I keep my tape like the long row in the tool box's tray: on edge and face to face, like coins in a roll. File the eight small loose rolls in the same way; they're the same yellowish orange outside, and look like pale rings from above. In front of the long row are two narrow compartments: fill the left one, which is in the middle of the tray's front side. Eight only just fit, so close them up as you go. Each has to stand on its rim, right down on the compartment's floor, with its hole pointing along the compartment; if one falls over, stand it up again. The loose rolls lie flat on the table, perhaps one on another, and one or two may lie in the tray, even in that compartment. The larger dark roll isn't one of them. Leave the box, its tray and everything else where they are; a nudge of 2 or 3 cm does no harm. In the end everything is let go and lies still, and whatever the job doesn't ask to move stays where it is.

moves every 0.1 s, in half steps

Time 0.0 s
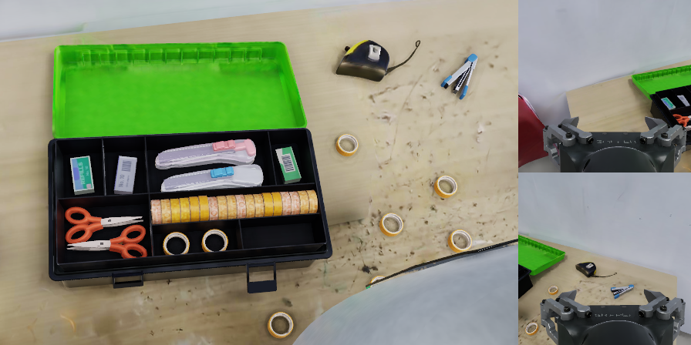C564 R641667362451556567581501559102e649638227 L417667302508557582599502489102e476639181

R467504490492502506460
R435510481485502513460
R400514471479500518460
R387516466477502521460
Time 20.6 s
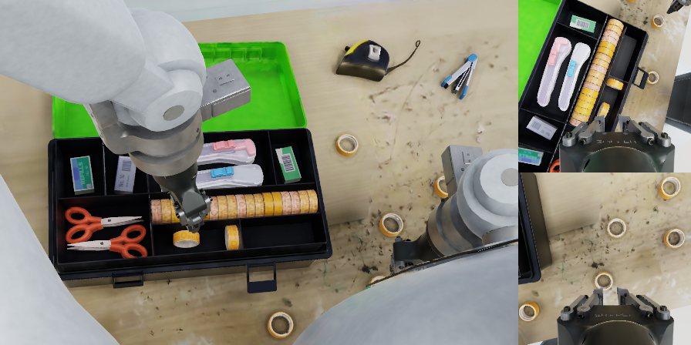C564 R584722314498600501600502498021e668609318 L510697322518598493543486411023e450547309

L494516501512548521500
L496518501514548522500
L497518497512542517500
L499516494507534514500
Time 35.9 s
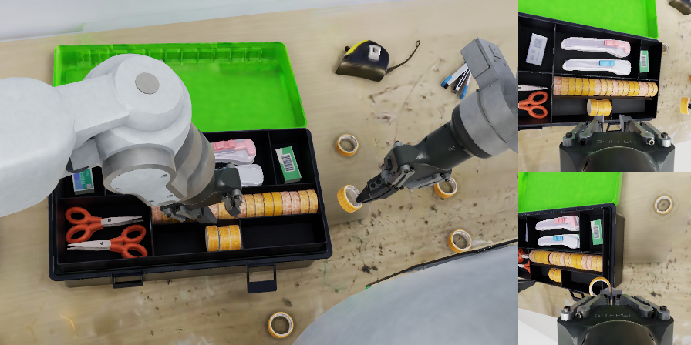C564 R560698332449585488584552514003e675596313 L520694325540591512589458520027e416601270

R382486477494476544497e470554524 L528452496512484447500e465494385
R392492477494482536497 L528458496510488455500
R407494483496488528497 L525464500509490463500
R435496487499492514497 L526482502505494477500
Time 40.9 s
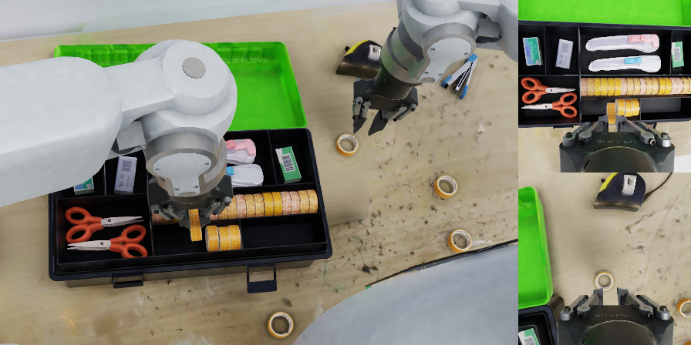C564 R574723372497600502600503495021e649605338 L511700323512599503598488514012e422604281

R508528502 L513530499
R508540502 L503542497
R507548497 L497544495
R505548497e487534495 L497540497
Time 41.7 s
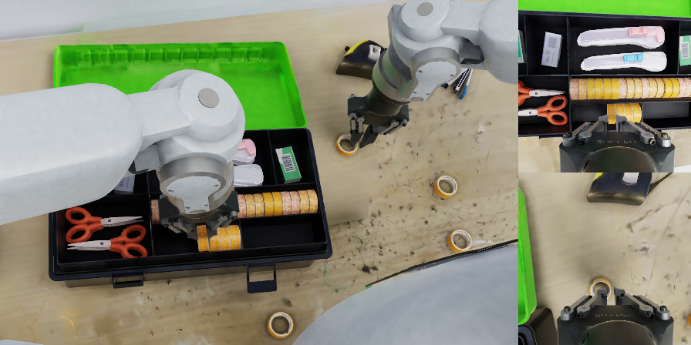C564 R576734372498600501600502495008e646611337 L514711323512599503598487513012e425610283

R500500500500500500488 L495506497
L497504497
R500484500 L497502497498500502514
R500468500 L497500497498500502506
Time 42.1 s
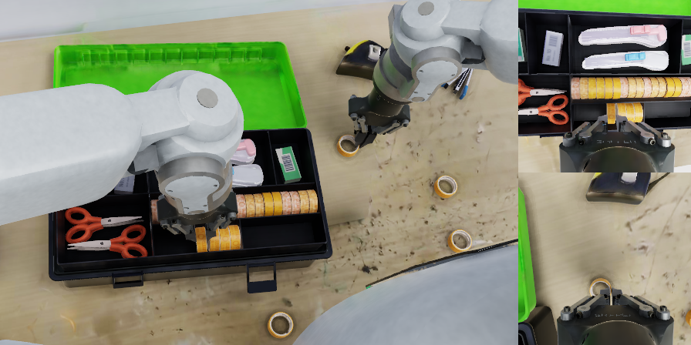C564 R576733372498600501600502495004e647610337 L513711323512599502598488514017e425609283

R495430503 L498496502
R494400501502500502497 L500490502
R478376491499492520497 L500478502
R466368478496484534497e577460452 L502468500
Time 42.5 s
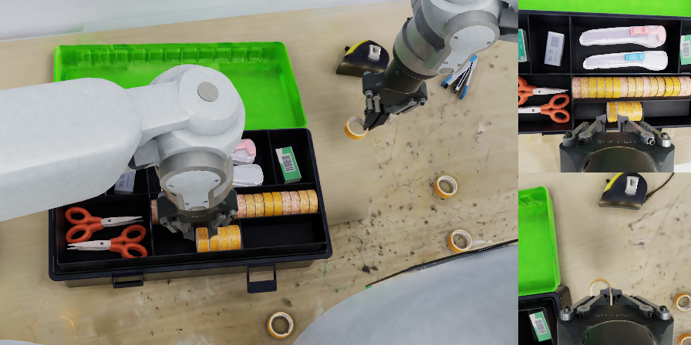C564 R573713369489599499599511499004e655603334 L513708323512599501598488514018e424608282

R448394451497482540497e570478444 L506448501504498491500
R420424420496480546497 L510434502507496479500
R410460393491476549497 L516436502509490463510
R409480395493476550497 L524442501511486451510
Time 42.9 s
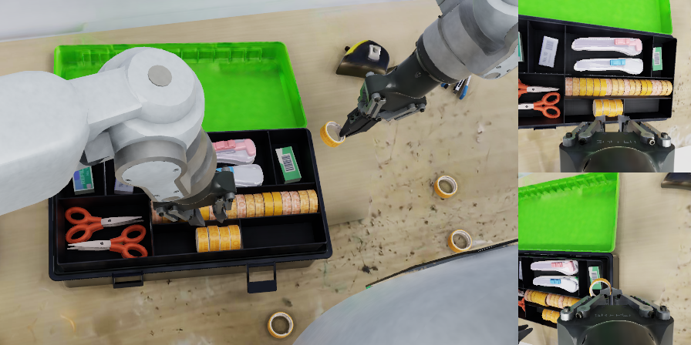C564 R556698354457590492589544513004e665601325 L516696324532594508593467518023e417603271

R410492391492478545497 L521452497512484449507
R408492391490480543497 L524454495512484449500
R416492403492482535497 L524460495508486455500
R426494411494486527497 L525464498507488463500
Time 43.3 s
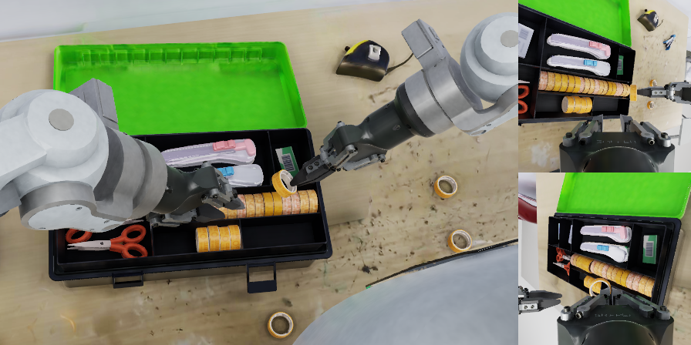C564 R540697336436575481572566521004e666606321 L521688324559579519575438523027e411599253

R447494436496492518497 L522486503505494477500
R468498454496496507497 L518506504502496490500
R484500480e491494512 L510508502
R492500490e495490511 L505504497
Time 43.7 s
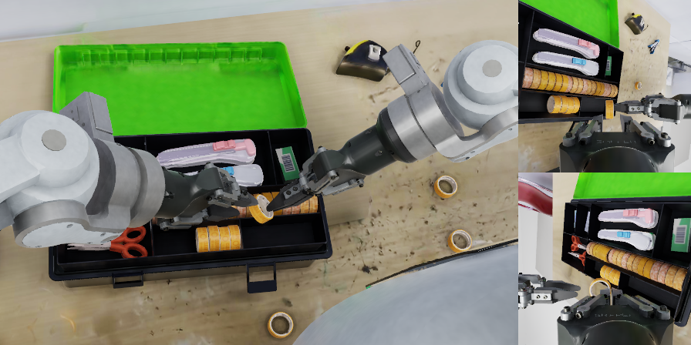C564 R532696327431569477565572522004e664609322 L525686325566571524567430523027e411599250

hold
hold
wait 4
L505512505
L512522509
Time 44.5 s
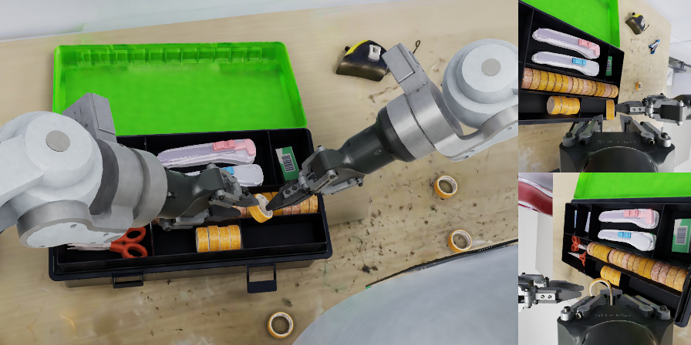C564 R532696327431569477565572522004e664608323 L526688325566571524567430523027e411600251

L515520507
L513516507
Re497482514 L505510503
Re496478516 L502504500
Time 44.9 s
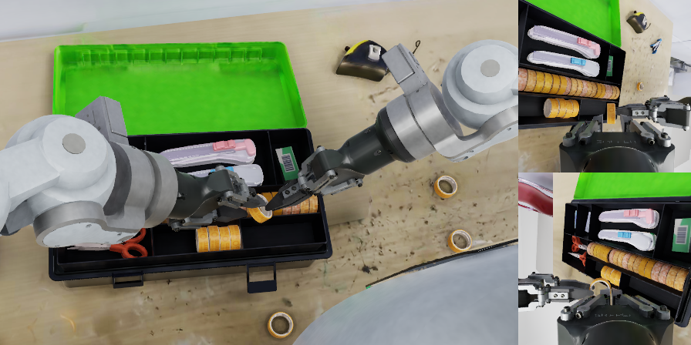C564 R532696327431569477566572522004e664607324 L528690326566571523567430524027e412603254

L500500500500500500480
L500500500500500500480
L500500500500500500487
L500500500500500500495
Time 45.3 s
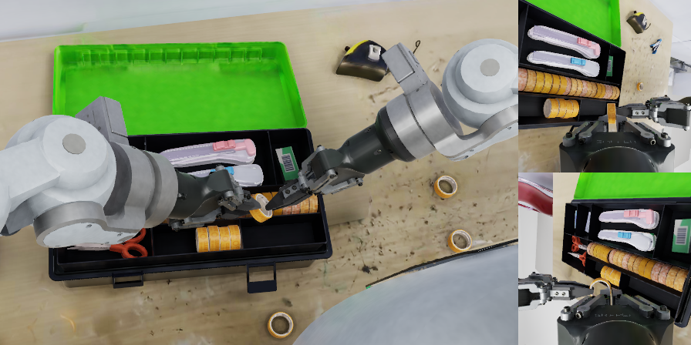C564 R532696327431569477565572522003e663606325 L528690326566571523567430524013e412603254

R504498499500500500519 L500500500500500500495
R506496501500500500519 L500500500500500500495
R513488505500500500514e507472506 L490508498
R521480509e512462503 L482514496500502502490
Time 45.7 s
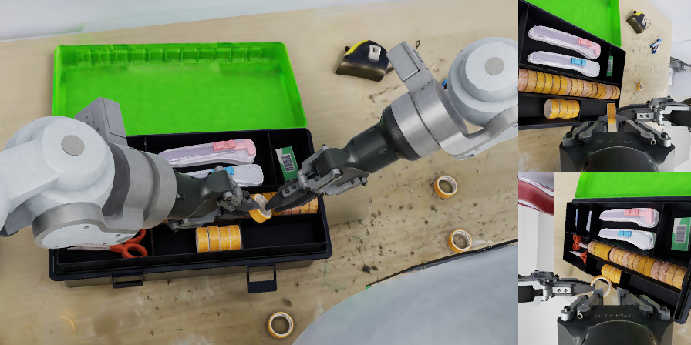C564 R533694327431569477565573522020e665603324 L527691326566571523567430523013e412603254

R552484522502506492500 L467518492496504518490
R578492528501510486500 L461514493493508529490
R600508537503516478500 L466502494491514537490
R613522543503522470500 L464502494490516545490
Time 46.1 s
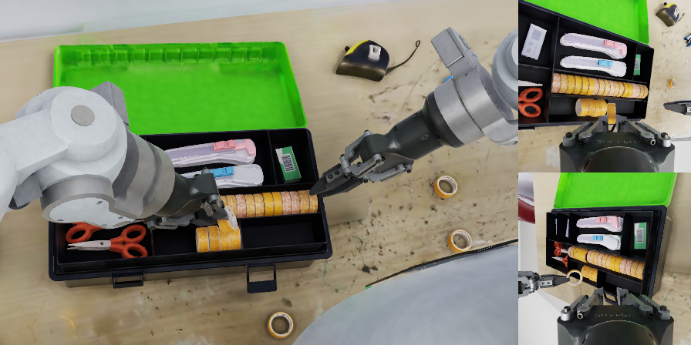C564 R550694333439578484576563516020e672595319 L518696324548587514584450523013e413602260

R619530544502528464500 L464498496491518547490
R617532543503530462500 L462500495491518547490
R614538541501530459500 L464502496493514541490
R613544543502530457500 L466506496494512536490
